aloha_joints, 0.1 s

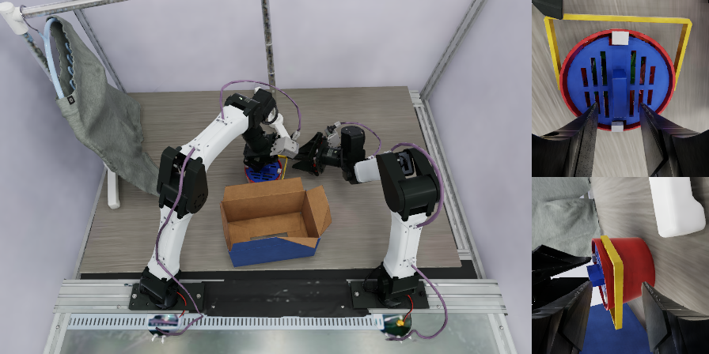R joints 13 117 55 34 -48 64, 401 -64 73, 41 85 -31, -7 -31 -95, 52. L joints -31 129 121 -75 20 67, 372 47 99, -9 -34 -94, -98 17 3, 40. Camera -175 17 950, 51 1 -86, -1 -100 -2
[-0.539, 2.256, 2.107, -1.315, 0.343, 1.175, 0.45, 0.221, 2.042, 0.952, 0.597, -0.846, 1.126, 0.59]

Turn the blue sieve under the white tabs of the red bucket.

[-0.549, 2.225, 2.033, -1.226, 0.346, 1.164, 0.46, 0.273, 2.078, 1.003, 0.638, -0.799, 1.183, 0.60]
